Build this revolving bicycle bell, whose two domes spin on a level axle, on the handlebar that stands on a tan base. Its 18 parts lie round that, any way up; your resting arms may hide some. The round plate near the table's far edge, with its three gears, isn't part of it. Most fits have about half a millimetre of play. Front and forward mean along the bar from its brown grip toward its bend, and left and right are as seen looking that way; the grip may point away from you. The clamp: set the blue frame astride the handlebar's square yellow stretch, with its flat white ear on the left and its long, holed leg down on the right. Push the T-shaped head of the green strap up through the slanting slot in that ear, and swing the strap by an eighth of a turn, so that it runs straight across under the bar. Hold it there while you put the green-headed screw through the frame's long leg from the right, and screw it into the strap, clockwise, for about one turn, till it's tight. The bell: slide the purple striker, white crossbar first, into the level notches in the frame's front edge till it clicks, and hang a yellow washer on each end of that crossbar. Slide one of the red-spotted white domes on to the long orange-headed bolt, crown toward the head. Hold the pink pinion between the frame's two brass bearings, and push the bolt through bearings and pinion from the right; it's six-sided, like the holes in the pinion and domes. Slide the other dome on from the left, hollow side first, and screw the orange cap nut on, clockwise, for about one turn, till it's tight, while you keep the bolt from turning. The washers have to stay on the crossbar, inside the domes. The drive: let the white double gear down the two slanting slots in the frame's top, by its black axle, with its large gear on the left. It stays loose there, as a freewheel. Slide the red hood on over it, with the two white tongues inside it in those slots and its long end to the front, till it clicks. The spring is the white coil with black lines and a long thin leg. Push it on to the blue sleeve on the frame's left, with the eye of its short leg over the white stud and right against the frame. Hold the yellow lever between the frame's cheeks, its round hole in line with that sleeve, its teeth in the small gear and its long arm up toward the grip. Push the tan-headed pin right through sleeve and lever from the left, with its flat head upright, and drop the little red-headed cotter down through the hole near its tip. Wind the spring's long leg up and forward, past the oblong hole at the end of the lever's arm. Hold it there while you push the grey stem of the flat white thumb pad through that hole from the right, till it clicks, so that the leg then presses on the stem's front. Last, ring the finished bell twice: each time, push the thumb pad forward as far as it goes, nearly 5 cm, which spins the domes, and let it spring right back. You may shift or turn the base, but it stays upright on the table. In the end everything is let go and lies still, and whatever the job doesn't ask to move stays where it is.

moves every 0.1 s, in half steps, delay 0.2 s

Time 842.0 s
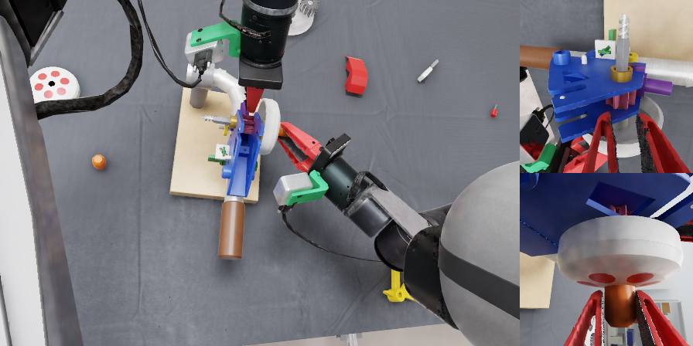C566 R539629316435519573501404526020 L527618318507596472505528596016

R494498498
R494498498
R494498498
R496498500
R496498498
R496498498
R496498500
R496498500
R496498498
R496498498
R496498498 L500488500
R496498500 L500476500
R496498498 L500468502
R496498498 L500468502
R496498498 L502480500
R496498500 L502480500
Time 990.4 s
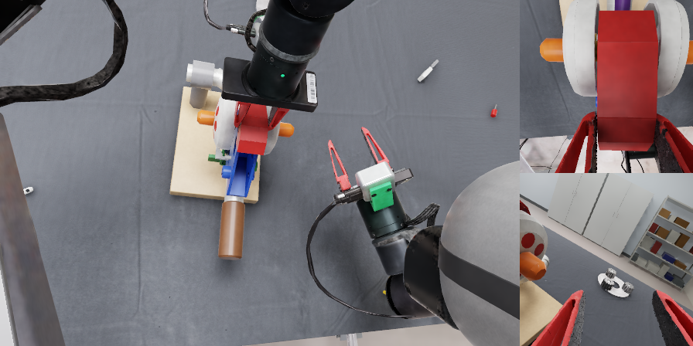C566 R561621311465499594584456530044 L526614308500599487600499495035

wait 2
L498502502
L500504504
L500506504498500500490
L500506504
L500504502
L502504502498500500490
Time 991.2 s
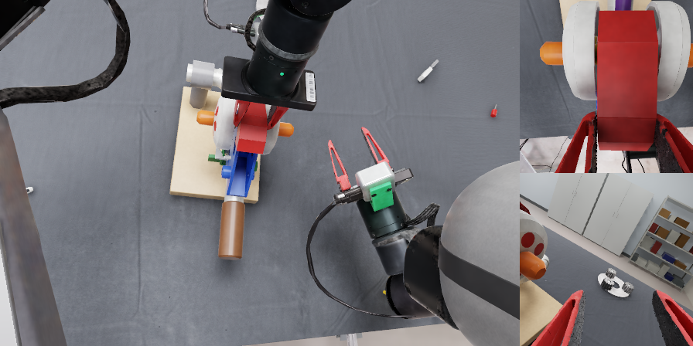C566 R561621311465499594584456530044 L526615308500599486600499495035

L502506502
L502506502496500498490
hold
hold
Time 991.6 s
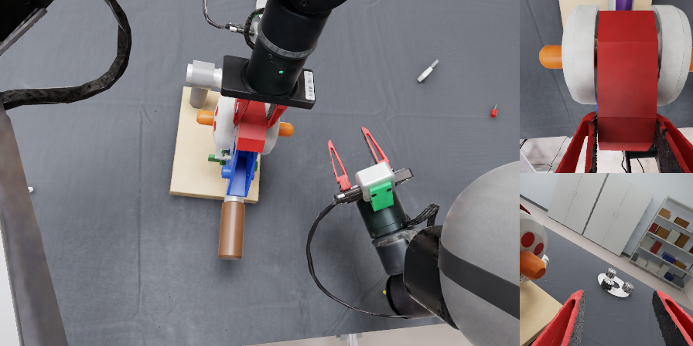C566 R561621311465499594584456530044 L526615309500599486600499495035

L502504500
L502506500
L502506502496500498490
L502506502
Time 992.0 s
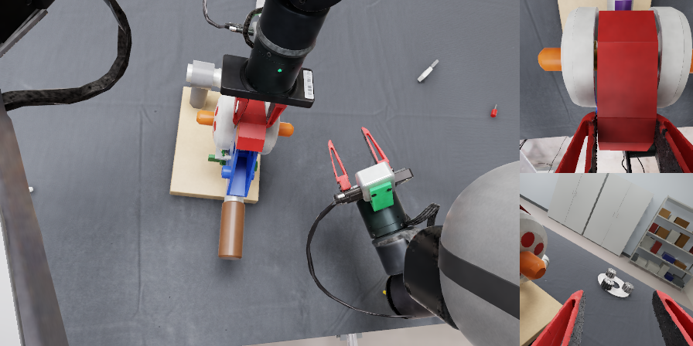C566 R561621311465499594584456530044 L526615309501599485600499495035

L502506502
L502506502
L502506502
L502506502
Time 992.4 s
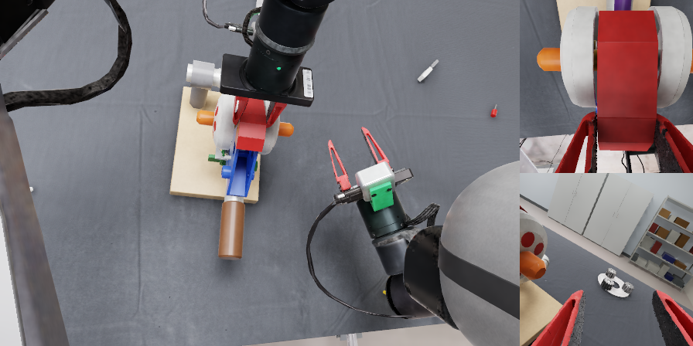C566 R561621311465499594584456530044 L526616309501599483600498495035

L502506502
L502506502
L502506500
L502506500
L502506502
L502506502
L502506500
L502506500
L502506500
L500502500500500500514
L498500500502500500510
L498500500500500500508
L498490502
L502478504
L502466506
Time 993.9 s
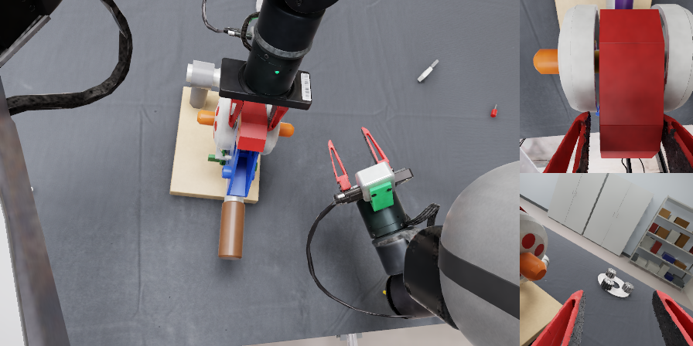C566 R561621311465499594584456530044 L526617309501598483600498495044

L501460508
L502458506
L502458504
L502458504
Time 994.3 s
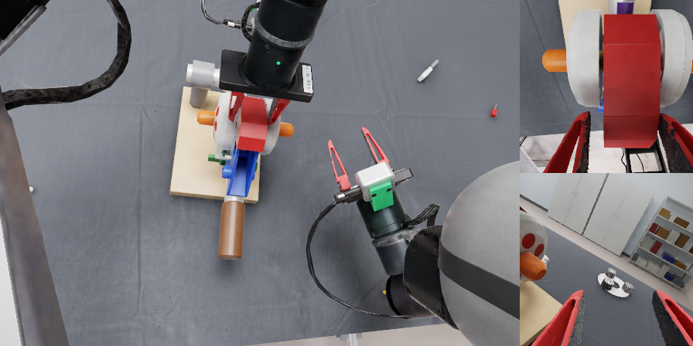C566 R561621311465499594584456530044 L526613310501599483600498495044

L502468504
L504480502
L504486498
L502486498
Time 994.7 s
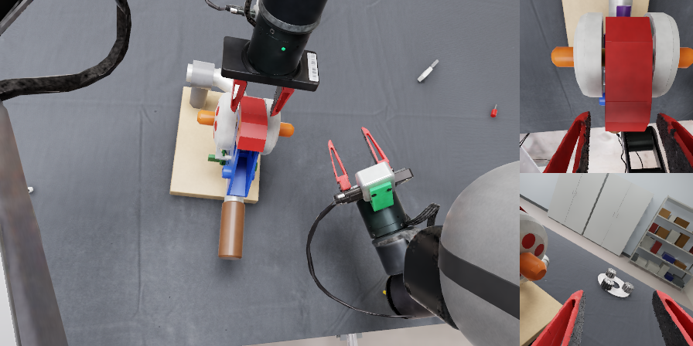C566 R561621311465499594584456530044 L525610311501599483600498495044

L502486498
L502486498
L502488500
L500494500
hold
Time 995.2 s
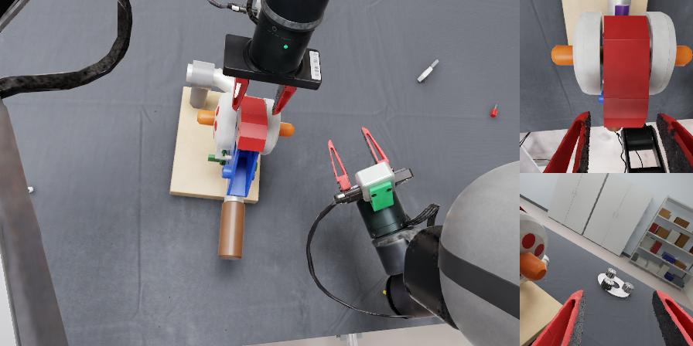C566 R561621311465499594584456530044 L526608311501599483600498495044

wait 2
L491508517502494496500
L459534567507476486500
L402574629516454479500
L311622668522432480500
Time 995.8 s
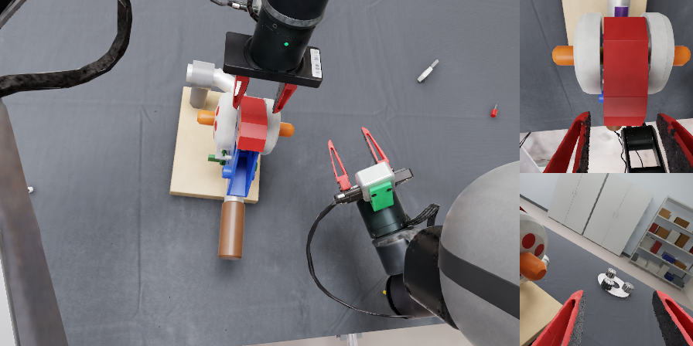C566 R561621311465499594584456530044 L525609315505599486600495498044

L350592603513452489500
L287612586514448499500
L197644586525440510500
L248618547513450511500
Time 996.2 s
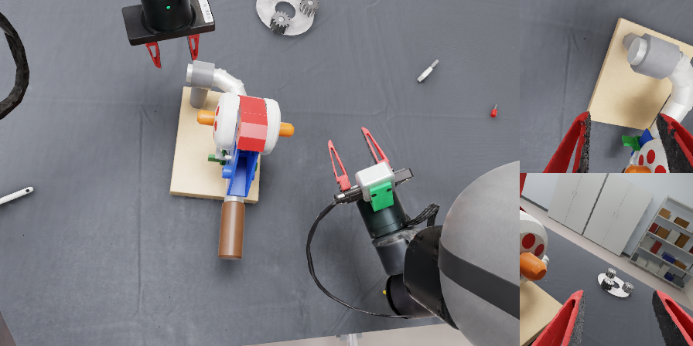C566 R561621311465499594584456530044 L496627341518598504594482529044

L206620486506450521500
L184610466516458531500
L261584454506466525500
L287564422498472524500
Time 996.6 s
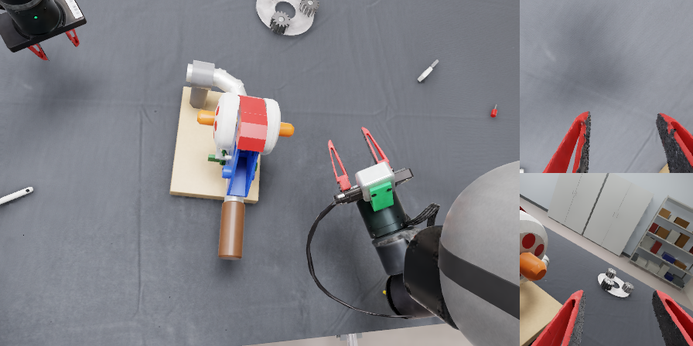C566 R561621311465499594584456530044 L438651349501598521582487556044

L357536455503486520500
L412524467501490512500
L463512479500496504500
L492504497
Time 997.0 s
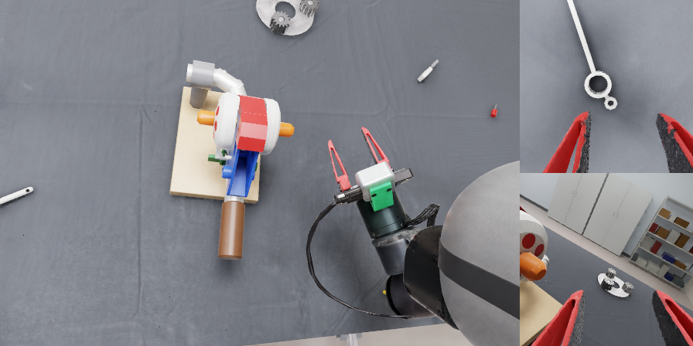C566 R561621311465499594584456530044 L406660337486597518573498569044

hold
hold
hold
hold
hold
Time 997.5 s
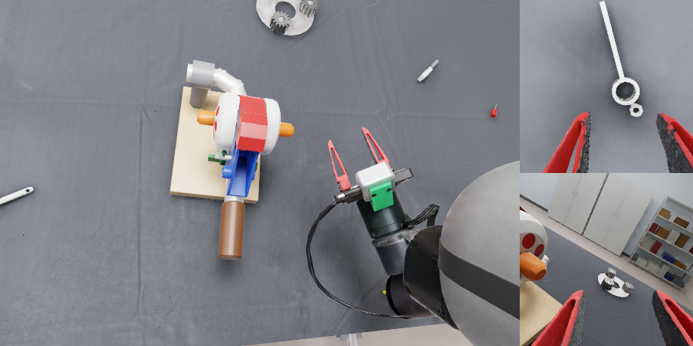C566 R561621311465499594584456530044 L405660336486597519573498569044

hold
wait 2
L502512502
L504518506
L506522506500502502500
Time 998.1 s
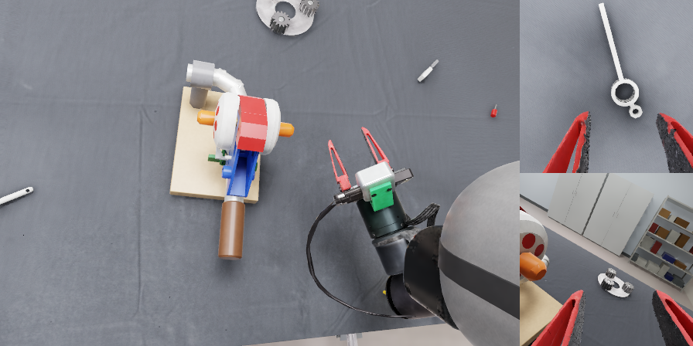C566 R561621311465499594584456530044 L406661337485597519573498568044

L502520506
L500520504
L498518504
L498516502
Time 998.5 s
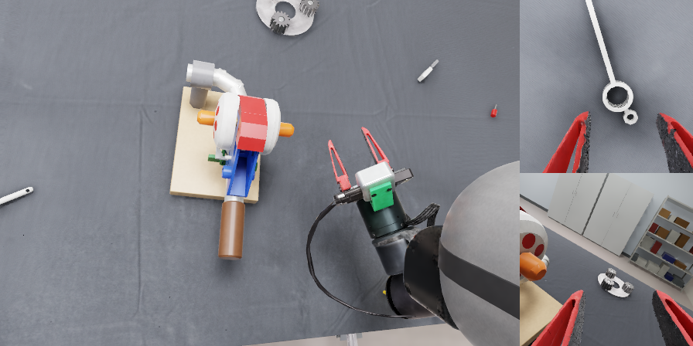C566 R561621311465499594584456530044 L407665338485597519574498567044

L498514502
L496512502
L498512502
L500510500
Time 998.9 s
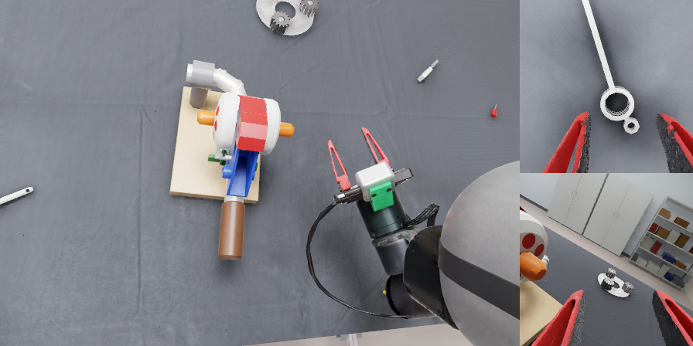C566 R561621311465499594584456530044 L406667339484597519574499567044

L500510500
L498508500500500500500
L498508500
L498508500
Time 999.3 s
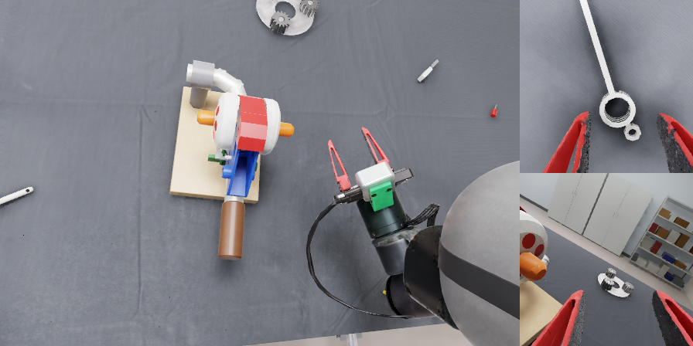C566 R561621311465499594584456530044 L406669339484597520575499567044

L498506500
L500506500
L500506500
L498506500
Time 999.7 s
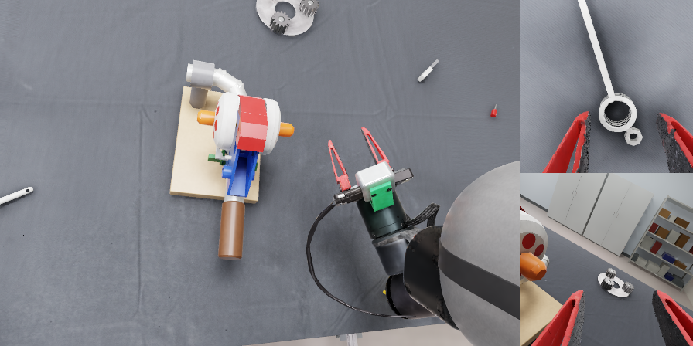C566 R561621311465499594584456530044 L406670340484597520575499566044

L498506500
L498506500
L500506500
L500506498
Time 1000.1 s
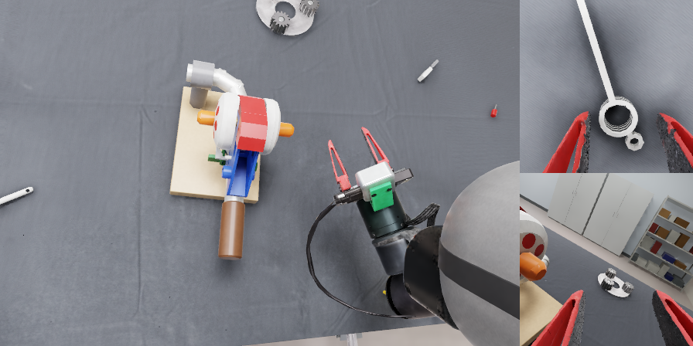C566 R561621311465499594584456530044 L406671340484597520575499566044

L500506500
L500506500
L500506500
L502504498
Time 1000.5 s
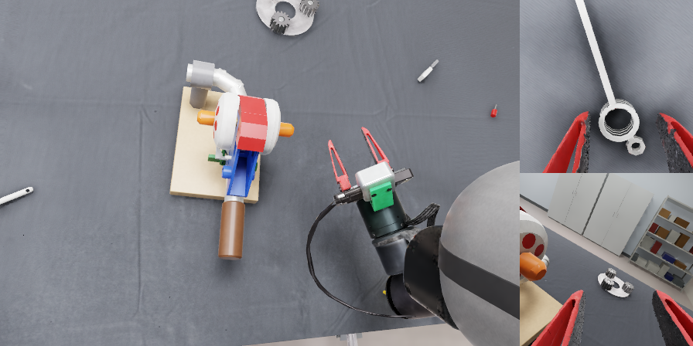C566 R561621311465499594584456530044 L405672340483597520575499566044

hold
hold
hold
hold
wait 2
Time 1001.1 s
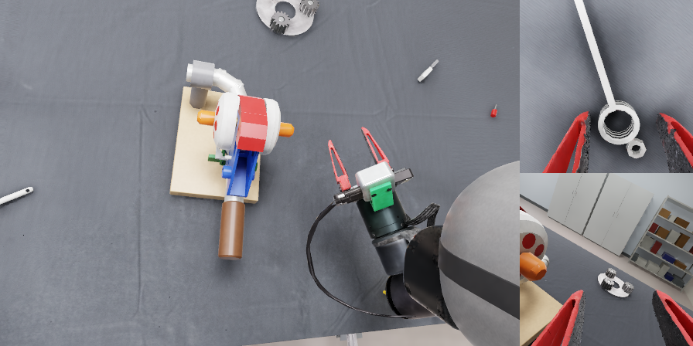C566 R561621311465499594584456530044 L406673340484597520575499566044

hold
hold
L498500500
L496500500
L494498500500498502500
